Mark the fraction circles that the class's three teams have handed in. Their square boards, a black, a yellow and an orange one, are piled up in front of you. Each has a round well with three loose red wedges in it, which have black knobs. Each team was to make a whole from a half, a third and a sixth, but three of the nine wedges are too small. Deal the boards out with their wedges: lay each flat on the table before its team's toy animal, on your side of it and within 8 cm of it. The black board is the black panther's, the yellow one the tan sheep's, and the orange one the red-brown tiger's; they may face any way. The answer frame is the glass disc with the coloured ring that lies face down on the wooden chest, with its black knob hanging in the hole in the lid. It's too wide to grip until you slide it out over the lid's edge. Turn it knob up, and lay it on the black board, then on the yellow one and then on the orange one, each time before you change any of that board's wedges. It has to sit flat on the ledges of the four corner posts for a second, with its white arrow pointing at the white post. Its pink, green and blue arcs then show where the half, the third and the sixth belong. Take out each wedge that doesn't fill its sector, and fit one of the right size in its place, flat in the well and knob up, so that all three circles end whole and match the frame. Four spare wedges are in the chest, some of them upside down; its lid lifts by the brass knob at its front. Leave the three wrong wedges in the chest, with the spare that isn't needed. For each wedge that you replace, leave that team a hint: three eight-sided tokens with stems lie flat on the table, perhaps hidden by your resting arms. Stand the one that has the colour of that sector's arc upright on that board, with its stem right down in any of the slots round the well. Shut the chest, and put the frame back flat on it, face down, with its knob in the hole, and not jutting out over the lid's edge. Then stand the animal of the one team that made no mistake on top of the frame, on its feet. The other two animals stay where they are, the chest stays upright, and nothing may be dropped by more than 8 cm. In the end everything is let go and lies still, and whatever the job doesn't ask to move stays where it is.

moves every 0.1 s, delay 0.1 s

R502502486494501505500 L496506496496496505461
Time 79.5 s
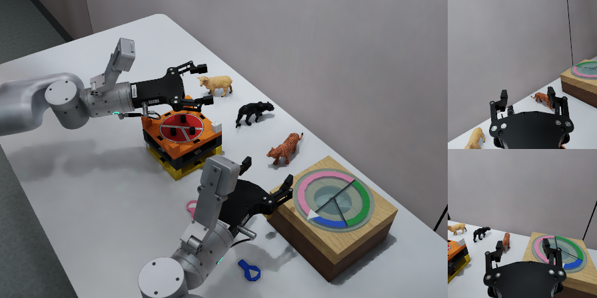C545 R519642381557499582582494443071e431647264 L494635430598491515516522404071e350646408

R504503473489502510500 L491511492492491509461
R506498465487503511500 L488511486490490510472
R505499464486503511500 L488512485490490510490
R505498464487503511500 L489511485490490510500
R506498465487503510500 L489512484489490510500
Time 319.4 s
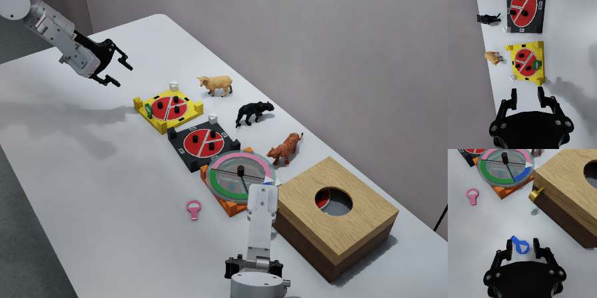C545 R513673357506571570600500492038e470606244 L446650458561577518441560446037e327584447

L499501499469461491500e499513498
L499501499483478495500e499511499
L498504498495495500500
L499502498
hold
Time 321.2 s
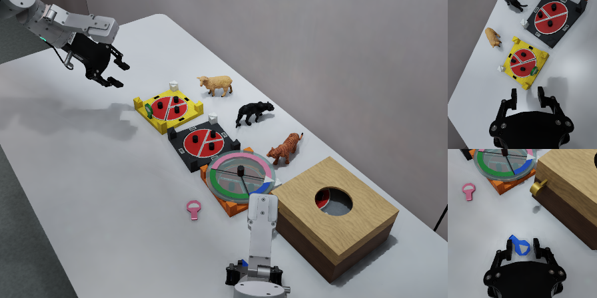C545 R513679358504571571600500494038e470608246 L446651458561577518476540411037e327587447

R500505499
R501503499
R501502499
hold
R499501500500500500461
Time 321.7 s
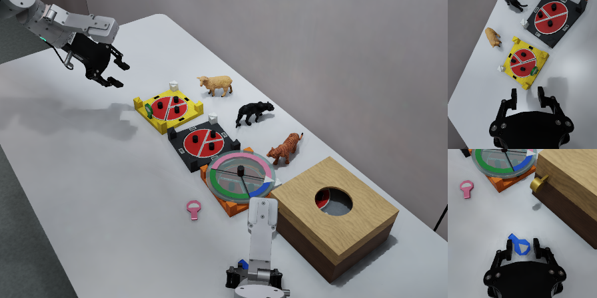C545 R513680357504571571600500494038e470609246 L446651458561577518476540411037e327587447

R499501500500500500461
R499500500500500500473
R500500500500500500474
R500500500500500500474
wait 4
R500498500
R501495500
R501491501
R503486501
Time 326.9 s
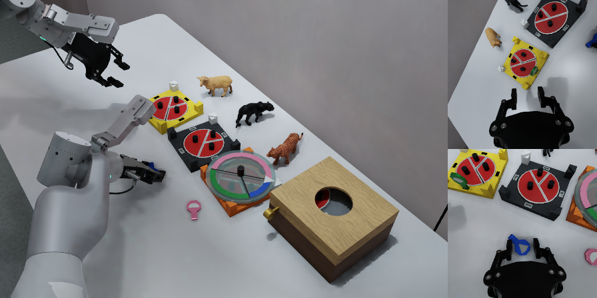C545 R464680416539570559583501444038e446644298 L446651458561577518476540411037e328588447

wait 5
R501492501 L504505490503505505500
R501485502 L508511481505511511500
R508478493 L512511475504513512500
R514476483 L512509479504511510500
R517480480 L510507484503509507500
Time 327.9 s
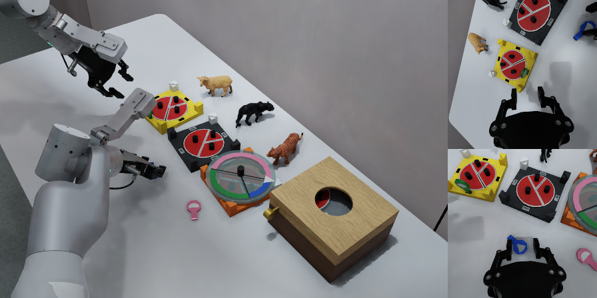C545 R465675414539571559583501445038e447644297 L448655452551584516459540418037e335589449

R517485479500502500500 L508507485503508507500
R519487475 L507507486503508508500
R523488472 L509507483503509508500
R517491480 L507504489503506505500
R516492481500501500500 L506505489503506505500
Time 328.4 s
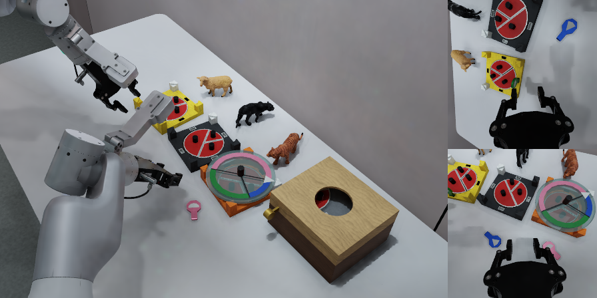C545 R475667402540571558582500443038e451643287 L451658445542590514443538427037e347588451

R518491477 L505507487503507508500
R524489472500502499500 L507508484503509509500
R517492480 L507504489502507505500
R515492481e512490480 L507505490503506505500
R518491476e515486475 L506507488503507507500
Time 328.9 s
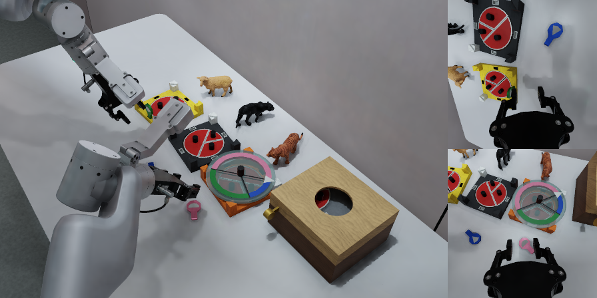C545 R483664391541571557581500442038e454640278 L453662440533593514431534436037e357585451

R526487472500502499500 L507508483503509508500
R517490481 L506505489503506506500
R516492481 L506505489503507506500e523488496
R518491476e513481474 L506506488503508507500
R525489471500502499500e514476469 L507507486504509508500
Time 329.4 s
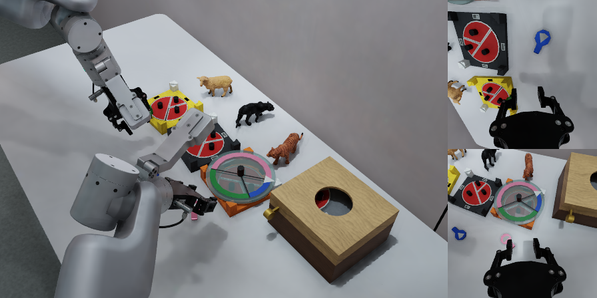C545 R492659380541571557581500441038e459635267 L455665434523596515420527446037e368582449

R519490481 L506505490503506505500
R517490481 L506505489503506506500
R519489477500501501500 L506507488503508508500
R524489471 L508508484503509508500
R516492481e505480480 L505505490503506505500
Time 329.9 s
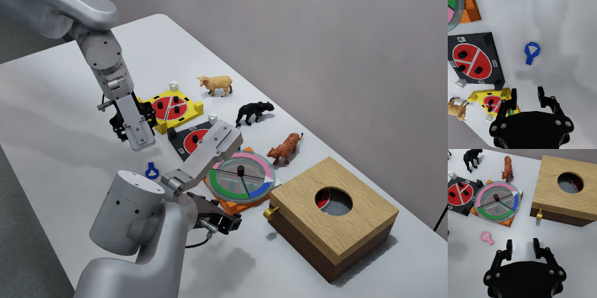C545 R502655368543571556579500439038e463625255 L458668428512598517411519458037e381578445

R514494483500501499500e505480482 L505506489503507506500
R513493485 L505507488503508507500
R513493484 L507507487503507507500
R510495487 L505505490503506506500e523490484
R506497493 L505505491503506505500e521489484
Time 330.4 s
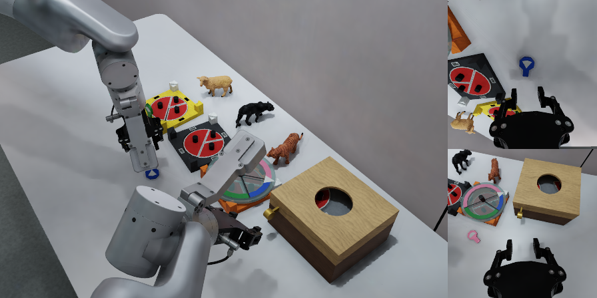C545 R509651360544571556579500438038e464617247 L460672422503598521405510469037e392576439

R502499498 L505504493503505504500
L504504493502504504500
L503504493501504504500
L503504493502504504500
L502504493502504504500e515492485
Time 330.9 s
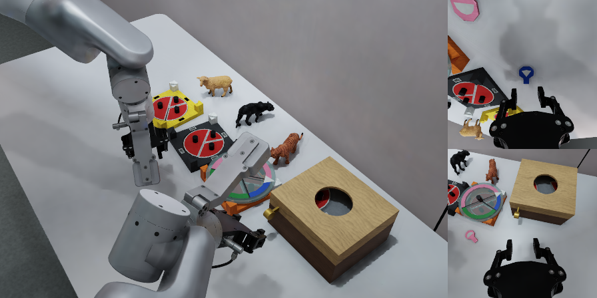C545 R510651359544571556579500438038e464616245 L462673419498597524403504477037e399574432

Re503495499 L502504493501504504500e514491485
Re503495499 L503501498502503502500
hold
hold
hold
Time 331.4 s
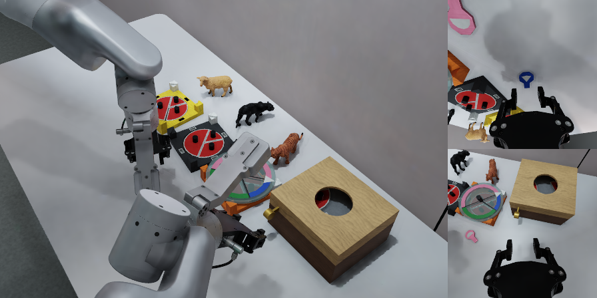C545 R510651358544571556579500438038e465615245 L463675417495596526402500481037e404572428

hold
L500506500
L500511500
L499514500499499500500
L499512499
L499509499
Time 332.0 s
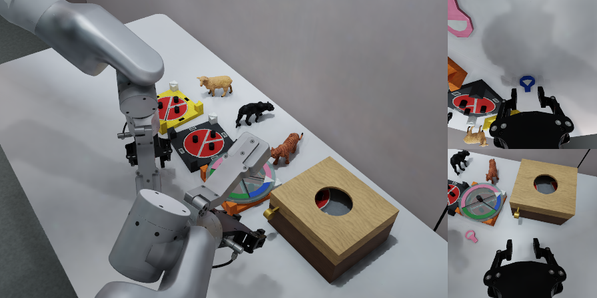C545 R510651359544571556579500438038e465615245 L463678417495596526402500480037e404574428

L499508499e503500496
L500508499e504500496
L500507501
L501507500
L499506499
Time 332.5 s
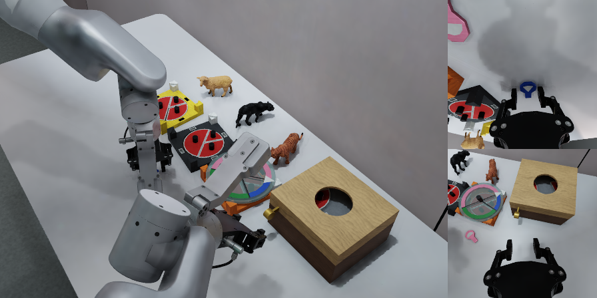C545 R510651359544571556579500438038e465615245 L463681417495597525402500480037e405575427

L499503499
hold
hold
L500502499500500500463
L500502499500500500463
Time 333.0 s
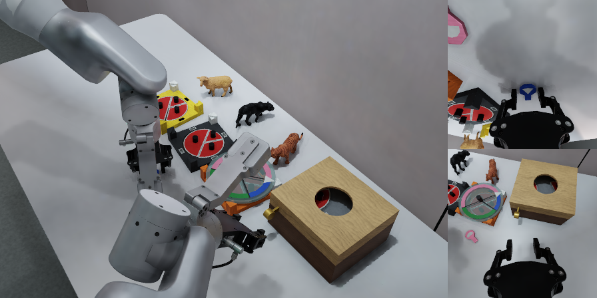C545 R510651358544571556579500438038e465615245 L463682417495597525402500480032e405575427

L500501499500500500474
L500501500500500500474
L500501500500500500474
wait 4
L500498500
L501496500
L501491500
L502487500
L507483504502500493490
L513481508503499487490
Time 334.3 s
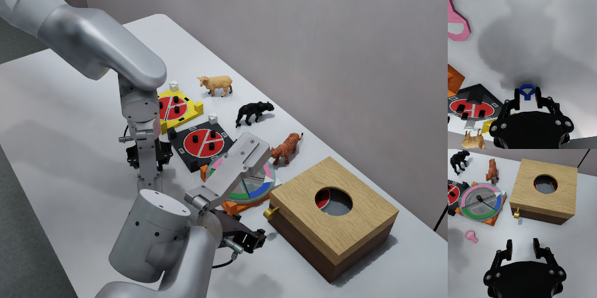C545 R510651359544571556579500438038e465615245 L464679417497596526402502480027e404574427

L516484511504499484490
L518488513504499482490
L516492512503499482490
L515495511503498483490
L515496511503498483490
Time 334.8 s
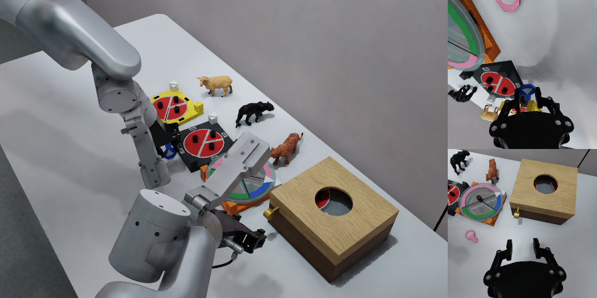C545 R510651359544571556579500438038e465615245 L473673424525591534408533480027e397574435

L515497510503499483490
L515498511503499484490
L515499511504498484490
L515498511504498483490
L514499510503499483490
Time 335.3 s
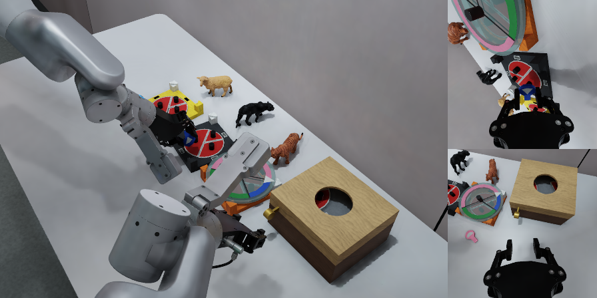C545 R510651359544571556579500438038e465614245 L483669430551575542424562482027e390584440

L514500511503499483490
L514500512503498484490
L514501513503497484490
L515500514503498483490
L514501513503498483490
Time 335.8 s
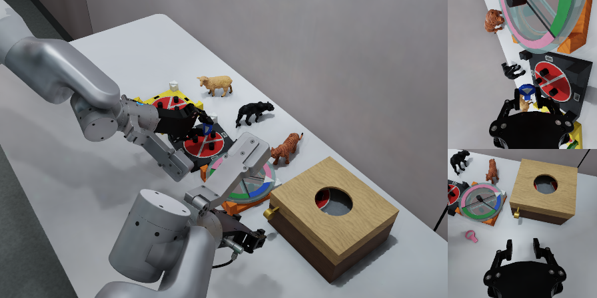C545 R510651359544571556579500438038e465614245 L492667436571552547448584487027e384598440

L513501514503497484490e495527492
L514501512503498485490e498524490
L513501510503499487490
L509501509502499490490
L504502504484493485490
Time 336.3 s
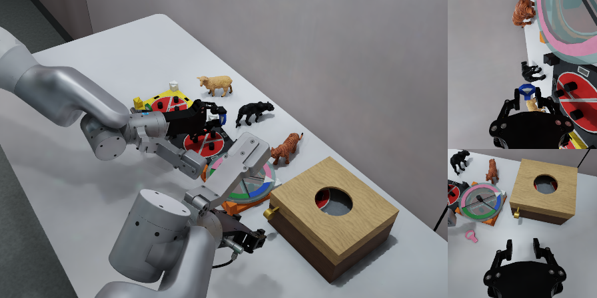C545 R510651359544571556579500438038e465614245 L500665442582527551473596492027e381612436

L501501501467489478490
L498504502459487475490
L495507504459487476490
L496506503459487476490
L497505501459487476490
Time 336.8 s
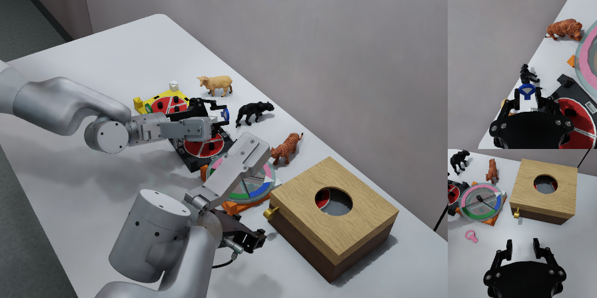C545 R510651359544571556579500438038e465614245 L501664442583524551517576437027e373626429

L498504501459487476490
L498504501460487476490
L498507501477492486490e493518480
L498511500493497496490e497510488
L499511500
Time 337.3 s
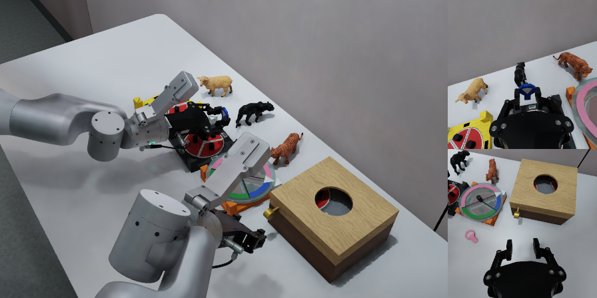C545 R510651359544571556579500438038e465614245 L500666442582524552548521415027e369636420

L500508501
L500508500
L501508499
L501506499
L501502499
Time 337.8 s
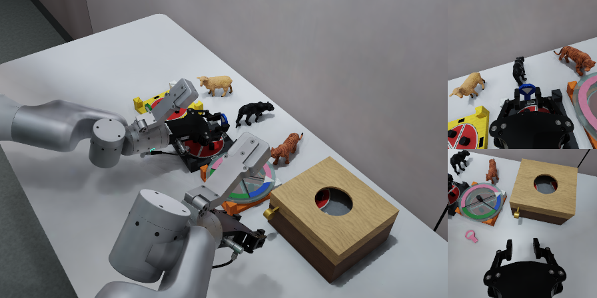C545 R510651359544571556579500438038e465614245 L500670442582524552549520415027e369637418

hold
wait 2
L500503499500501501490
L499505498501501501490
L499505499
L499505500
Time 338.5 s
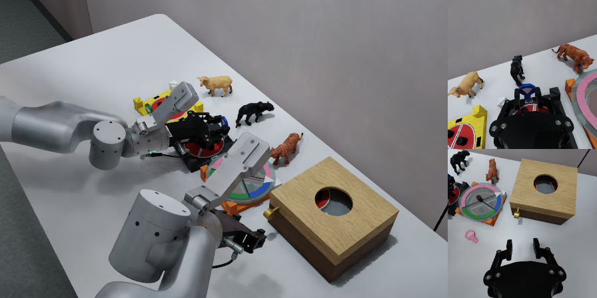C545 R510651359544571556579500438038e465614245 L500671442582525552547521414027e369638418

L499504501
L499504501
L500504500
L500503500
L500503500
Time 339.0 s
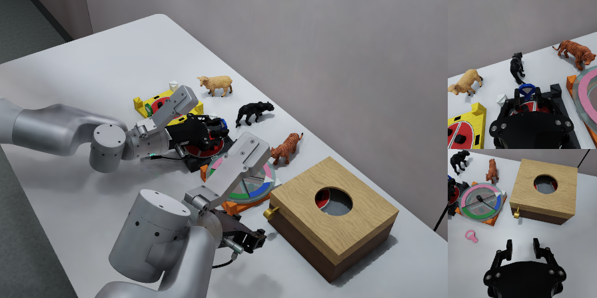C545 R510651359544571556579500438038e465614245 L500673442582525552548521415027e369638418

L500503500
L500504500
L500504500
L500506500
L500500500
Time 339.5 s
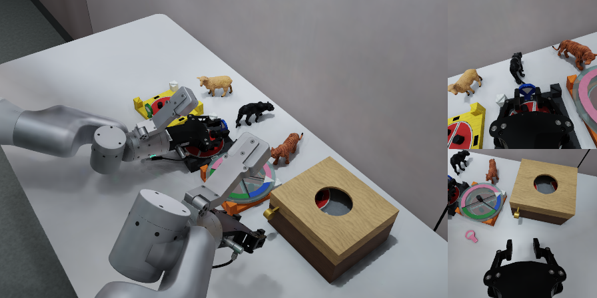C545 R510651359544571556579500438038e465614245 L500674442582524552548521415027e369638417

L500500500500500500490
L500500500
hold
hold
hold
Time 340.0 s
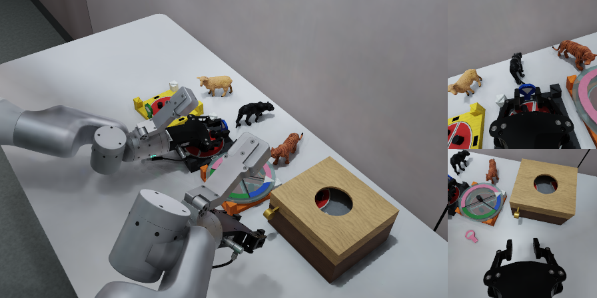C545 R510651359544571556579500438038e465614245 L500674442582524552548521415027e369638417

L501501501
L501502501499500502490
L501502501
L501501501
L502502501
L503502501
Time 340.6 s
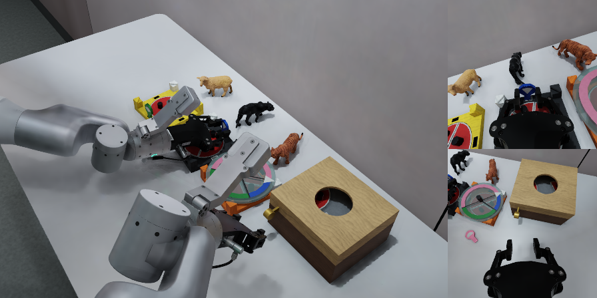C545 R510651359544571556579500438038e465614245 L501674442582525552548521415027e370638417

L502501499499500499490
L502500499
L500501499495500497490
L499503501490500495490
L497504503488500493490
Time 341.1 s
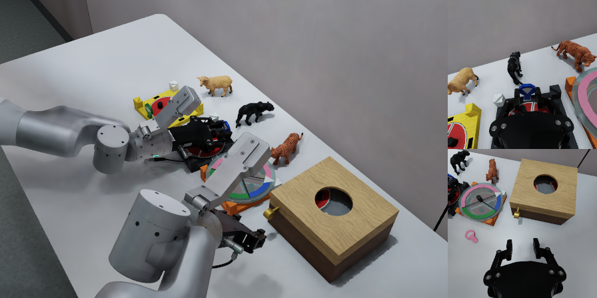C545 R510651359544571556579500438038e465614245 L501675442583525550548515414027e370638417

L496504504488499493490
L497504504493499496490
L498503503
L498503502
L498502502
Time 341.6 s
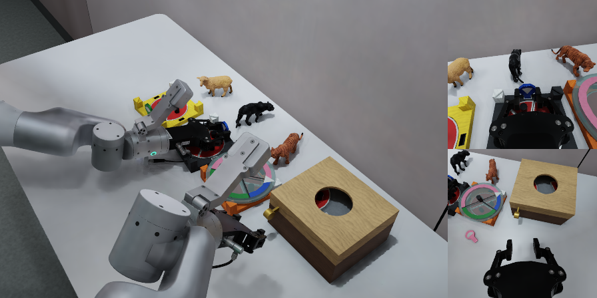C545 R510651359544571556579500438038e465614245 L501676443585525547549500413027e368639416

L498502502
L499502502
L499502502
L499502502
L499502502
L499502501
L499502501500500501514
L499502501500500501512
L499502501500500501510
L501498499
L501498499
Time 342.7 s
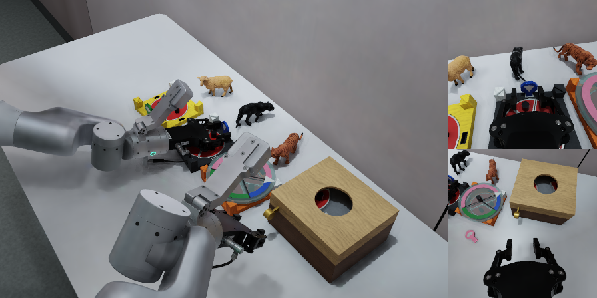C545 R510651359544571556579500438038e465614245 L500677443584526548549501413037e368639416

L501498499
L501498499
L502491499
L503484500
L502467500
L499455499500501499500
L497451488500509502500
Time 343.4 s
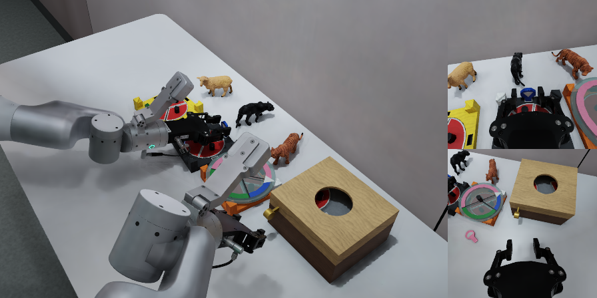C545 R510651359544571556579500438038e465614245 L500670443584527547549501413037e366638419

L495455480501515505500
L494466478502517506500
L494478476501518507500
L493488475501518507500
L494491476502518507500
